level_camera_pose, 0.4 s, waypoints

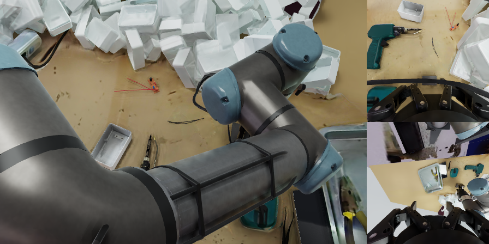R 391 493 184, 9 89 45, -98 -1 22, 88. L 120 865 421, -17 98 2, 13 0 99, 64. Camera 897, 0 89 45, 100 0 0
R598623296509589545402499522088 L530716355483598502513500599064

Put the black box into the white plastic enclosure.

L530718355483598502513501599064
